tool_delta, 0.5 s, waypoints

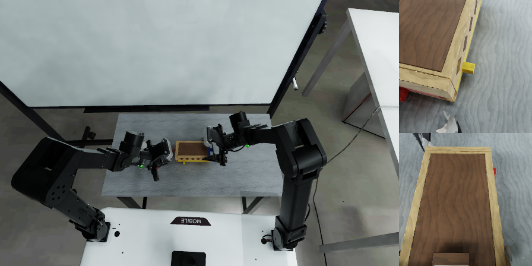R 34 807 402, -81 59 -1, -1 0 100, 72. L -111 819 356, 70 68 21, 29 0 -96, 0. Camera 817, 1 86 51, 100 -1 0

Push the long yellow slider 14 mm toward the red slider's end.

R496499501500498502487 L530531522557505452500
